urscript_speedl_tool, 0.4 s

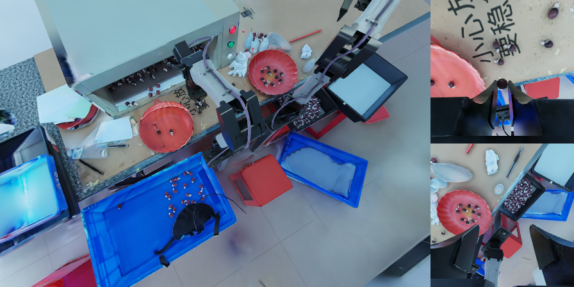R 492 482 583, 18 88 43, 92 0 -39, 87. L -70 680 386, -6 96 27, 98 0 21, 17. Camera 798, 0 97 26, 100 0 0

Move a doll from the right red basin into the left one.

speedl(in_tool([0.000, 0.000, 0.000, 0.00, 0.00, 0.00]), a=5) # right
rq_move(0) # right
speedl(in_tool([-0.090, -0.289, 0.052, 0.22, 0.07, -0.44]), a=5) # left
rq_move(248) # left
